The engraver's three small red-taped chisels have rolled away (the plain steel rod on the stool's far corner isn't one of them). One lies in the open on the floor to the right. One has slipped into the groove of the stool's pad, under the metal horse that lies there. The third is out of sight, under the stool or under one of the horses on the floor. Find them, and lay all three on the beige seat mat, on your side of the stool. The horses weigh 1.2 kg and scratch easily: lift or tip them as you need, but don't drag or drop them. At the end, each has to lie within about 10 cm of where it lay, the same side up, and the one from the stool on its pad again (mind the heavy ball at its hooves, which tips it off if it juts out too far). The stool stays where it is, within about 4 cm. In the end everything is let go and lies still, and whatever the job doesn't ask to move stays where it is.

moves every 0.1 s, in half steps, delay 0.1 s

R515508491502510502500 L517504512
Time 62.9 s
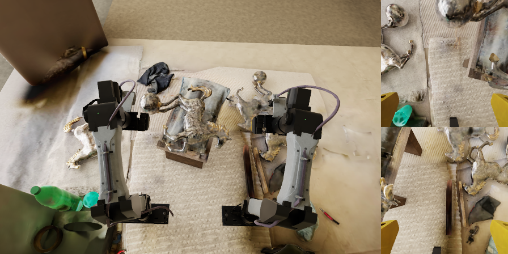C561 R577672349501589546600500499094 L447671352503589546600499495094

R528516483504520504500 L536506523500502498500
R551530467503536508500 L566512544498504496500
R565534452507548511500 L587516562
R576542443507556513500 L600516574500500496500
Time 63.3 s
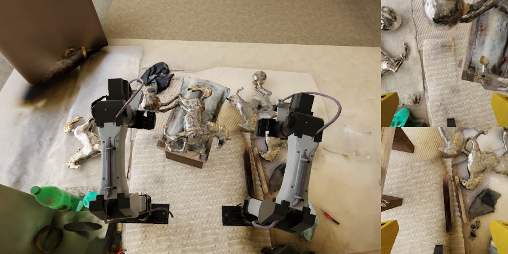C561 R583678346504590543599502487094 L455673355507590544599498489094

R578548441505558513500 L601508578503496494500
R578552441505558513500 L601500580507494495500
R580552441505560513500 L605496580509494493500
R580556443503560514500 L610502569509494493500
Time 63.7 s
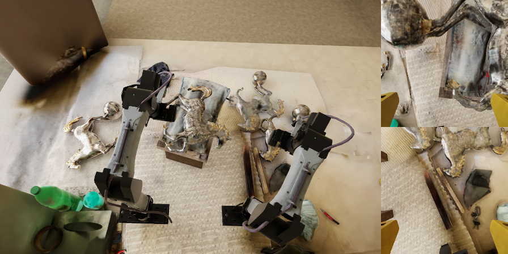C561 R598689335514591539589506455094 L473679367510591540599496484094

R581562445500560516500 L615508561509496493500
R584564444501560514500 L615518541509496493500
R588570440499560514500 L614524527507496493500
R586570436497562512500 L591522515507494493500
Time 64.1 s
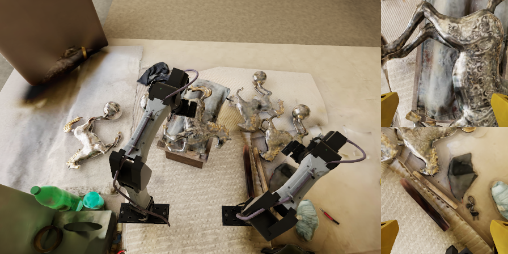C561 R613700324520593531568510427094 L493685375514591540598494480094

R587568434495562512500 L571522511505494494500
R587564434495564510500 L535512509502492496500
R587566432495564510500 L513510507500492500500
R593556434497564508500 L503504508502492500500
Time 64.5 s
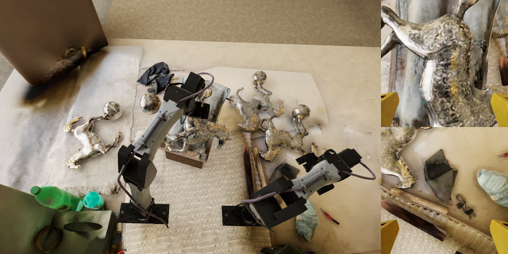C561 R628712314523595522539511409094 L504688375516590541598492479094

R600548437497566506500 L503500508504494500500
R600548437498566504500 L503500506
R604544437498566502500 L503500506
R604542439498568500500 L504500504
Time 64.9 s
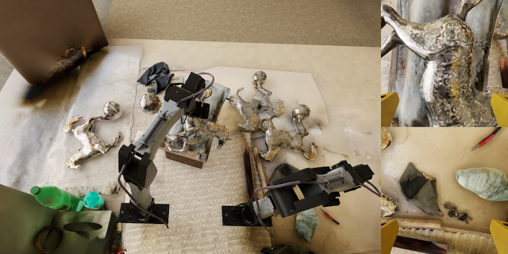C561 R642724303521597511506509401094 L504688375515590541598492481094

R602546439498568502500 L503498506
R594550445498568502500 L505498507
R589552446498570502500 L505498507
R589568448496570500474 L505498507
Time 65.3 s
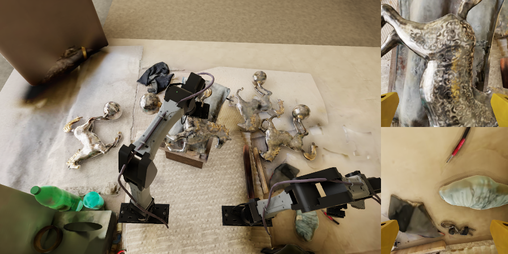C561 R655736294517598501473506404094 L504688375515590541598492481094

R591582448496570500474 L505498507
R579594453496570502466 L505498507
R568596460496570502477 L505498507
R557576469494560499478 L504500504
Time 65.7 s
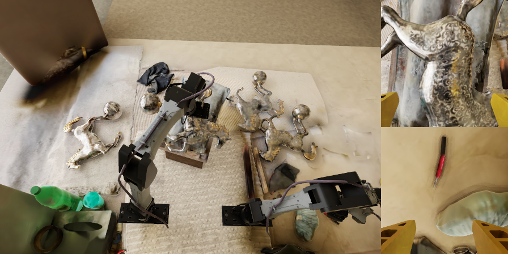C561 R665753287511599494443501418052 L504688376515590542598492481094

R551556475494552497488 L502500504
R533522487496532496495 L502500504
R518500496500516496500
R514490497500508496500
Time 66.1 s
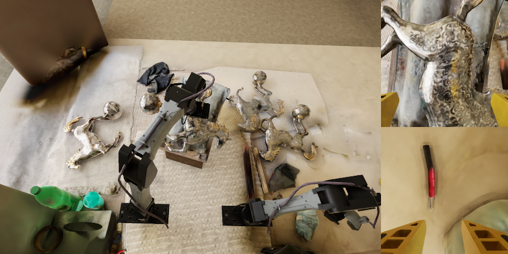C561 R668763285506599490427497432035 L504688376515590542598492482094

R516488498500506496500
R516488498501504494500
R518488498501504494500
R516488498500504496500
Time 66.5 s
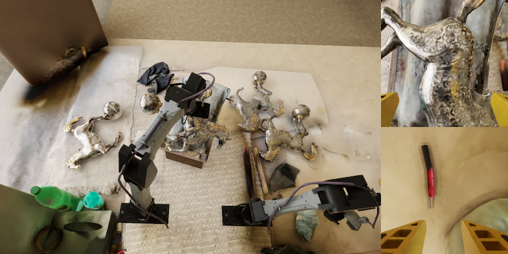C561 R668763285505599490426497433035 L505688376515589543598492482094

R516488498
R518488498501504494500
R520488498501504494500
R518488498501502494500
R518488498501502494500
R518488498501502494500
R516488498
R516488498
R524506498 L507526507
R530524499500504496500 L515552513498500500500
R536544497500504496500 L515572511
R538556498500506496500 L513576511494500503500
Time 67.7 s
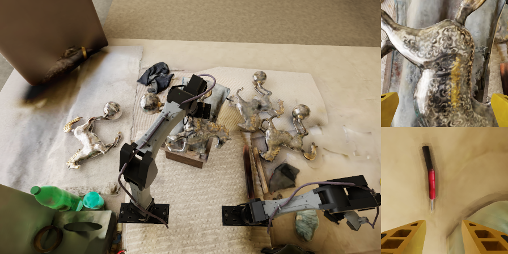C561 R669765285505599490426497433035 L506693378516589544598492482094

R535550495500506496500 L509562511
R533542495501506494500 L505548515
R531534493501504492500 L500538516
R527534490501504492500 L498536518
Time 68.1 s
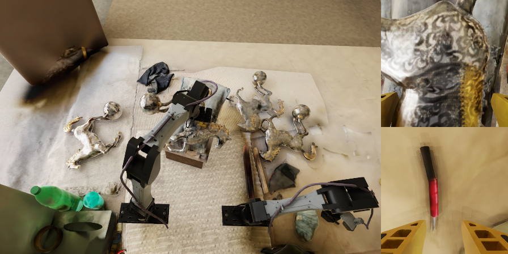C561 R671775285504599489426496433035 L508703381515590542598492482094

R525536490501504494500 L496538518
R521538490 L496540520
R521524492 L497518510
R521510492 L496500500498502500500
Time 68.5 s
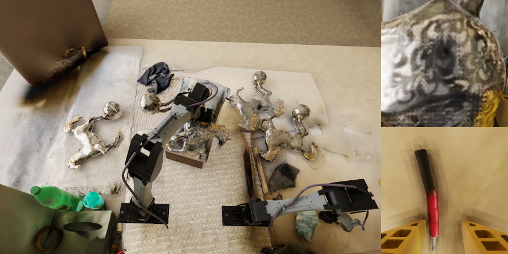C561 R672780284506599490425497434035 L510708383515589543598492482094

R515510493 L494494495
R515510493 L494496495
R515510493 L494496495
R515510493 L494496495
R515510493 L494494495
R515510493 L494496495
R509510493 L494496497
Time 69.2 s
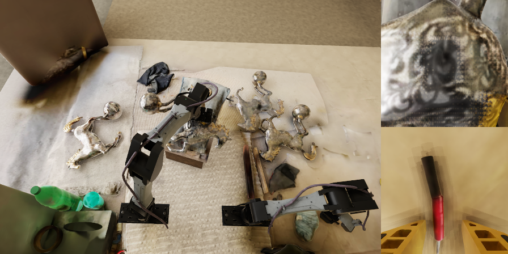C561 R674780284507599490425499434035 L510709384515589543598492482094

R502510496 L494496495
R500510496 L494496495
R498510496 L494496497
R498510496 L494496495
R498510496 L494496495
R498510496 L494496497
R498510496 L494494495
R498510496 L494496497
R496508496 L494496497
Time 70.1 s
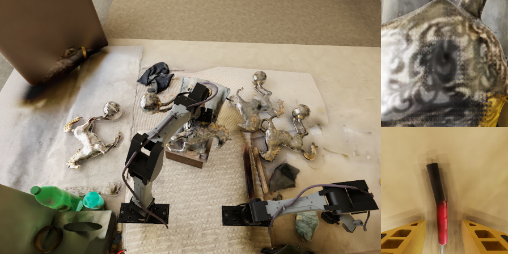C561 R675780284508599490425500434035 L510709384515589543598492482094

R494508497 L494496495
R494508497 L494494495
R494508497498500504465 L494496495498502500460
R494508497498500502465 L494496497498502500460
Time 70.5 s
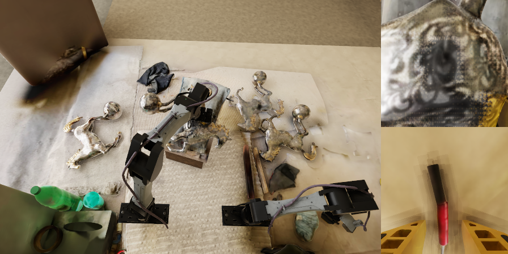C561 R676780284509599490425500434024 L509709384515589543598492483090

R490510497498500504488 L498496496500504500460
R490508497500500504491 L498496496498502500460
R490508497500500504491 L498496496498502500460
R490508497500500504491 L498496496
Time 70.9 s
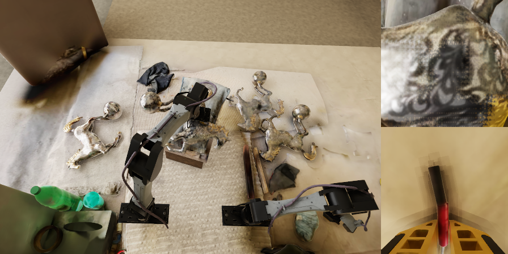C561 R676780284509599490424500434010 L509709384515589543598492483086

R490508497 L498496496
R490508497 L498496496
R490508499 L498496496
R490508499 L498496496
R490508499 L498496496
R490508499 L500494496
R490508497 L502494498
R490508499 L502494498
R490508497 L502494498
R490508499 L502494498
R490508499 L500494498
R490508499 L500494498
R490508497 L500494498
R491472507 L504464516514502497490
R493436515500502502491 L507434533529502493490
R504392518500504498491 L508402543539500492490
R526350525501504488491 L511370555551500487490
R523340532502498480491 L507342553553498487490
